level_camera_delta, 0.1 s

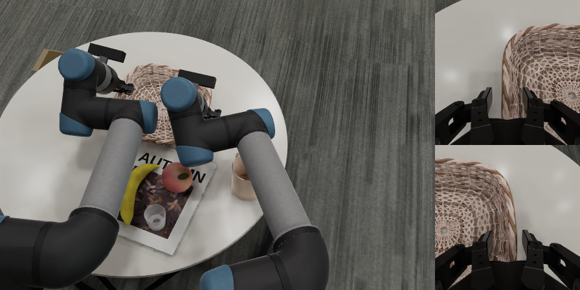R -45 1146 891, 14 87 48, 96 0 -28, 42. L -272 1143 979, 17 86 49, 95 0 -33, 42. Camera 1208, 0 82 57, 100 0 0

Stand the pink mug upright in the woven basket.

R502489501500500500499 L500490500500500500501
